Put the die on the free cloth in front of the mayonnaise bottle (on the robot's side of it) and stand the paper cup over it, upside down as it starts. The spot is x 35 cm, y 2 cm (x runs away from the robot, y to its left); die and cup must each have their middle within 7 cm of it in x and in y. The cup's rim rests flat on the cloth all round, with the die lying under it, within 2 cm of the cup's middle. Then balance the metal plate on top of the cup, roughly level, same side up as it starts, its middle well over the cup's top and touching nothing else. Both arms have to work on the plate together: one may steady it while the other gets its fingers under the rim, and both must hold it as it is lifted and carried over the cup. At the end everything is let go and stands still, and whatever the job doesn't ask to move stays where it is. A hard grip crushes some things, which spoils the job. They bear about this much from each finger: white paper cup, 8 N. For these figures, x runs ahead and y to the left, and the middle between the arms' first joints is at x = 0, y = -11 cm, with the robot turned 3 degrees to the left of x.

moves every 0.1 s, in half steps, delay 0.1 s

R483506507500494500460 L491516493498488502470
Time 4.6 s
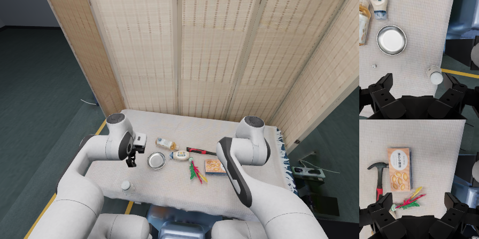C550 R565703346498600501495501400085e559621226 L439705351502600499497499400085e434621233

R464512515500488500460 L482532486499476504470
R443520524502482498460 L473548480497468507473
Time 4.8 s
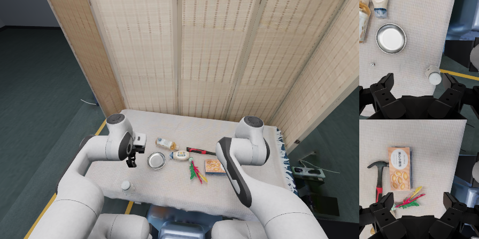C550 R562704347498600501500501400072e559620228 L437708349501600498506498400073e435621233

R440522529502480498468 L471550480499464506482
R438520529502480500477 L471548480497464507491
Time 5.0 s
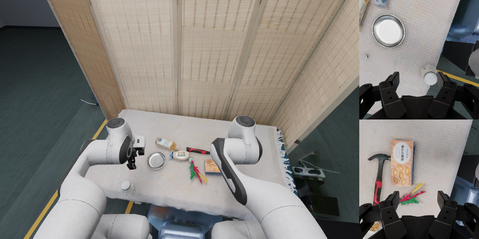C550 R555706350499600502507502400054e560619231 L434713347499600497520497402055e437621232

R440520529500482500486 L471548480499466506500
R440520529500480500495 L473548480497466507500
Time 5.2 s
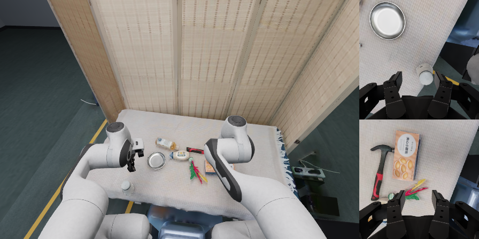C550 R550708352499600502513502401042e561618234 L432717345498600496530497405055e439621232

R437520527500480498500 L471550482497464507500
R438520529502480500500 L471548482497464507500
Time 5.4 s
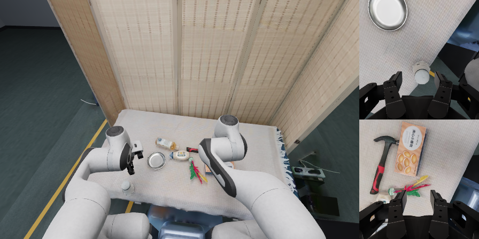C550 R543710355499600502522502402040e561616239 L428723342496600494545496411055e441620234

R438520529502480500500 L471548482497464507500
R440522529500480500500 L471550480497464507500
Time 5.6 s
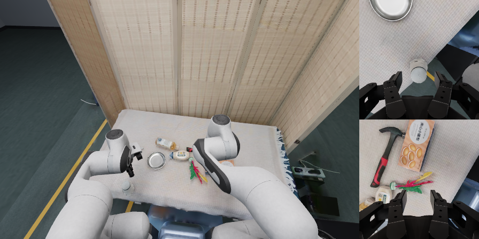C550 R536713358499600503529503404040e560614244 L425728340495600492557496418055e443620235

R439520527500480498500 L471550482497466507500
R438520529502480498500 L471550482497466507500
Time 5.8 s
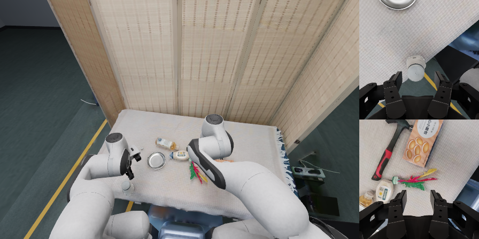C550 R531714360499600503535503406040e560614248 L423732339495599491565496424055e445619237

R438520529502480498500 L471548482497464507500
R440522529502480498500 L471550482497464507500
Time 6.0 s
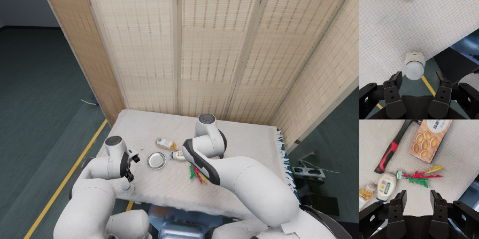C550 R523717363500600504544503410040e558613254 L419738336494599488577497436055e446618242

R440520529500480500500 L471550482497466507500
R440520529500480500500 L473546484497468507500
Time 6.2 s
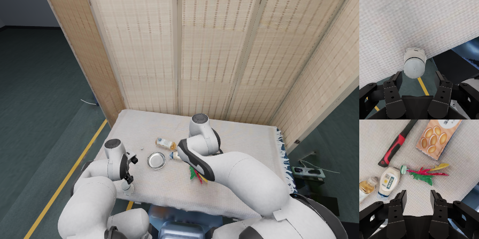C550 R517719366500600504550504414040e557612260 L417743334494599486585498447055e447616246

R440520529500480498500 L476542485497470507500
R438522529502480498500 L485524492499484504500
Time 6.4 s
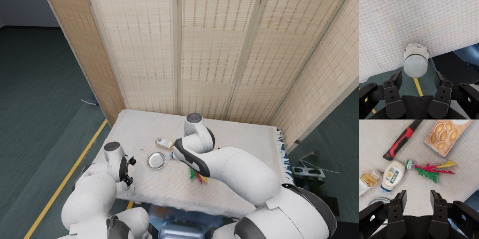C550 R512720368500600504555503417040e556612264 L415747332493599485589499455055e447615249

R437522527502480498500 L494508499
R440520529502480498500 L500496502
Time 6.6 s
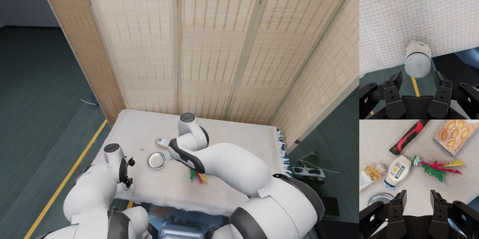C550 R505723371500600505561504421040e554613270 L413749332493598484591500459055e447615252

R440520529502480498500
R438520529502480500500
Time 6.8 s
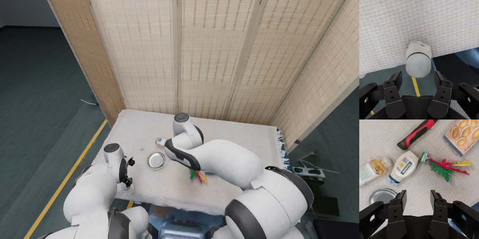C550 R497725374501600506568504427040e551614276 L413749332493598484591500459055e447615252

R440522529500480500500
R440520529500480498500
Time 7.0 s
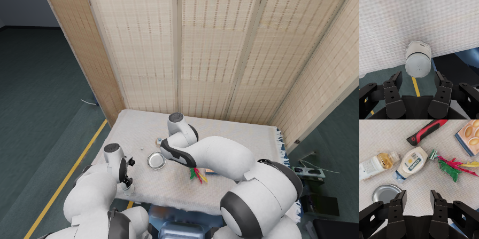C550 R493727376500600506572504431040e550615281 L413749332493598484591500459055e447615252

R438522531502480498500
R437520527502480498500
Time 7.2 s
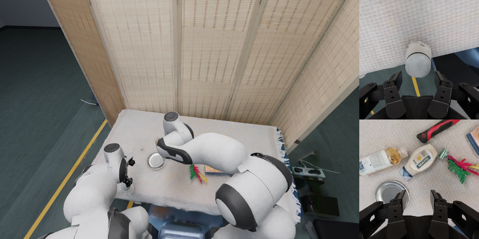C550 R486729379500600506577504437040e547616286 L413749332493598484591500459055e447615252

R437520527502480498500
R440520531500480498500
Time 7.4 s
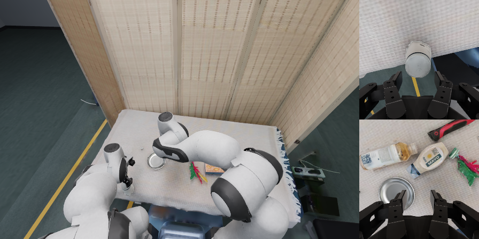C550 R480731382500600507582504443040e545619291 L413749332493598484591500459055e447615252

R438522529500480498500
R440522529500480498500
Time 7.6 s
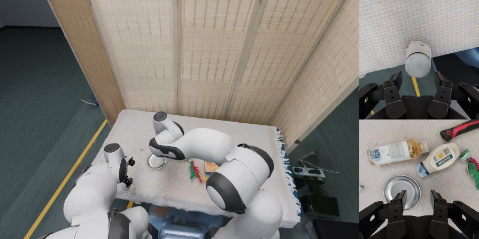C550 R472734386500600507587504451040e542622298 L413749332493598484591500459055e447615252

R439520527502480498500
R437520527502480498500
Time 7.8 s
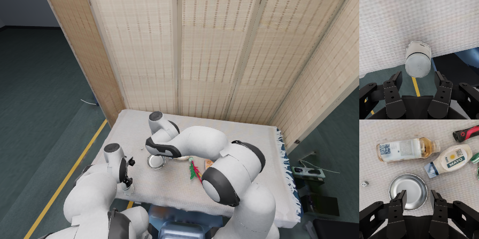C550 R465736388500600508590503458040e539625302 L413749332493598484591500459055e447615252

R438520529502480498500
R440522529500480498500
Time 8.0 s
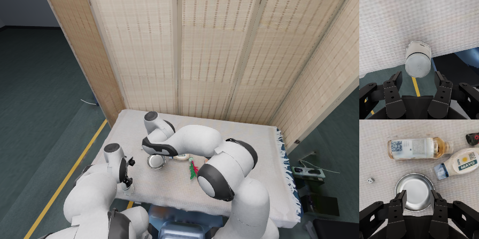C550 R461738390500600509593503463040e536628305 L413749332493598484591500459055e447615252

R440522529500480498500
R440524529500478498500
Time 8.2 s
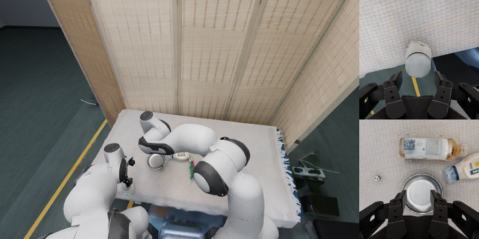C550 R453740394499600509596503472040e532634311 L413749332493598484591500459055e447615252

R439526527502478498500
R441530527502480498500
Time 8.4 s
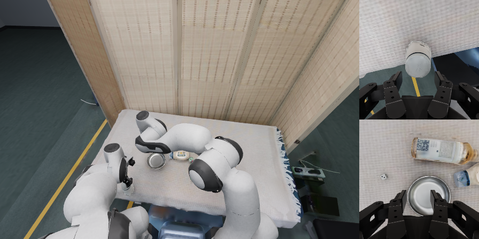C550 R446743396499600509598503480040e529638314 L413749332493598484591500459055e447615252

R443532526502480498500
R443536526501478496500
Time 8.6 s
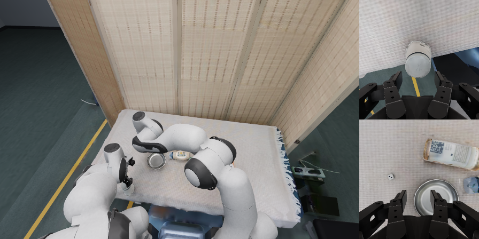C550 R442746398499600510599502485040e526642317 L413749332493598484591500459055e447615252

R447538526501476496500
R468524517500486498500
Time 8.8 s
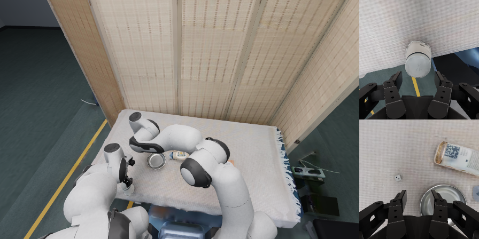C550 R435750401499599510600501496040e522650320 L413749332493598484591500459055e447615252

R476520516500488500500
R478518513500486498500
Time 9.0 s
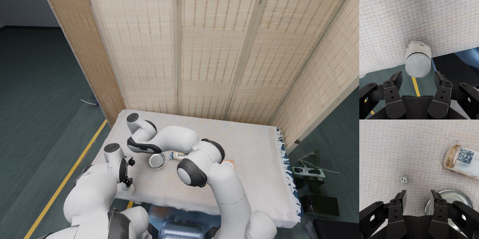C550 R433752402499599510600501499040e520653321 L413749332493598484591500459055e447615252

R469526513500486498500
R477524509500490498500
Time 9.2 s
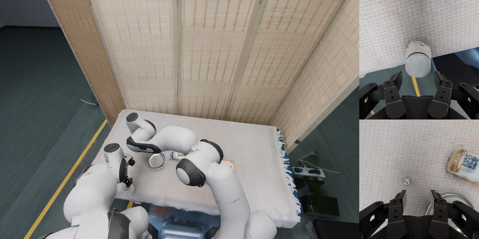C550 R430754403499599510600501504040e518656322 L413749332493598484591500459055e447615252

R485514510502494500500
R491510507502494500500
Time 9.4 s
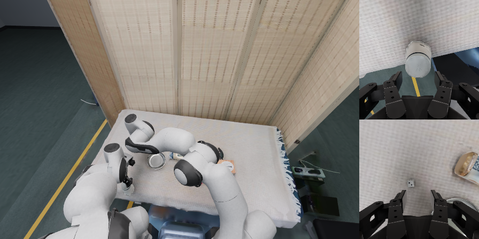C550 R428756405499599511600500508040e516660323 L413749332493598484591500459055e447615252

R486514504500494500500
R488514504500494500500
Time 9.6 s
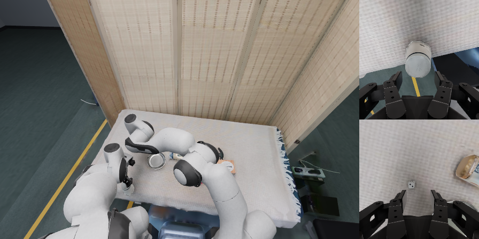C550 R427757405499599511600500510040e516661324 L413749332493598484591500459055e447615252

R491512507500494498500
R491510505
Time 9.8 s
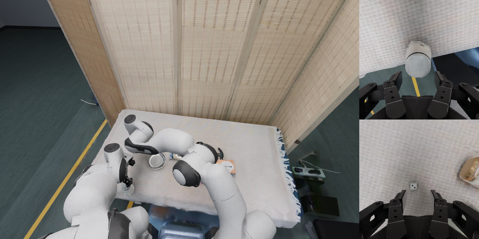C550 R426759405498599511599500512040e515664324 L413749332493598484591500459055e447615252

R488512504500496498500
R492508503
